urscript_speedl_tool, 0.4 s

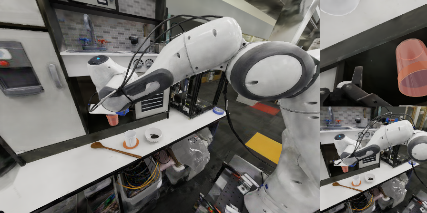R -242 358 537, -9 91 40, -99 -6 -9, 87. Camera 558, 2 48 88, 100 -5 0

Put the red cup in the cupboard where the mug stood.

speedl(in_tool([0.000, 0.000, 0.000, 0.00, 0.00, 0.00]), a=5)
rq_move(1)
